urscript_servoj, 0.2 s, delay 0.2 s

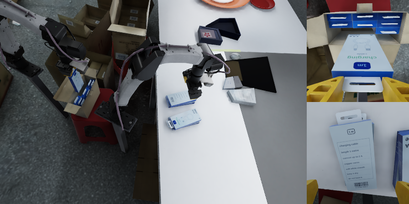R joints -45 116 100 -74 0 8, 275 -581 117, 0 0 -100, -80 -60 0, 86. L joints -77 105 82 -70 0 0, 75 -8 103, -1 5 -100, -97 -23 0, 40. Camera -275 -604 865, 46 17 -87, 47 -88 7
servoj([-0.7786, 2.0223, 1.7407, -1.2974, 0.0063, 0.1475]) # right
rq_move(22) # right
servoj([-1.3469, 1.8369, 1.4296, -1.2158, 0.0053, 0.0041]) # left
rq_move(147) # left

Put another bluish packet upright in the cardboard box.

servoj([-0.7715, 1.9777, 1.4137, -1.0884, 0.0024, 0.0066]) # right
rq_move(19) # right
servoj([-1.3454, 1.8530, 1.3574, -1.1341, 0.0016, 0.0001]) # left
rq_move(161) # left
